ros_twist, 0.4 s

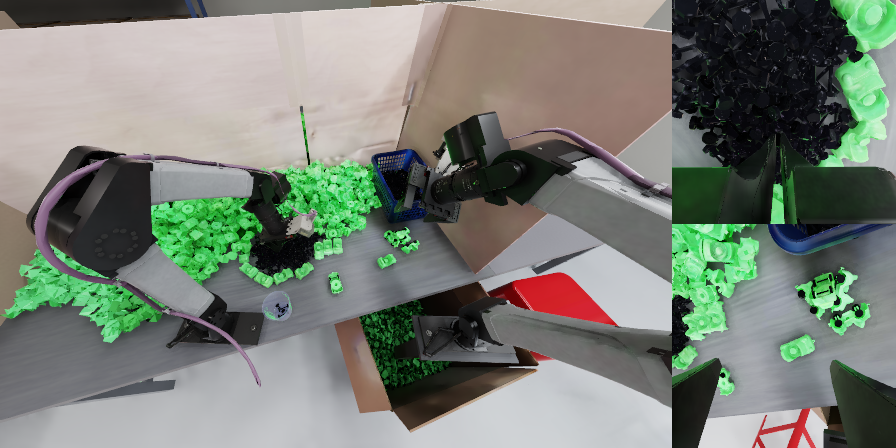R 250 -184 199, 55 24 -80, -8 -94 -34, 87. L 226 203 42, -15 -23 -96, -99 -5 16, 4. Camera -75 -1 569, 61 3 -79, 3 -100 -2

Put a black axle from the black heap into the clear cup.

right_twist: {linear: {x: 0.000, y: 0.000, z: 0.000}, angular: {x: 0.00, y: 0.00, z: 0.00}}
right_gripper: {position: 0.087}
left_twist: {linear: {x: 0.043, y: -0.007, z: 0.080}, angular: {x: -0.01, y: -0.13, z: -0.02}}
left_gripper: {position: 0.000}
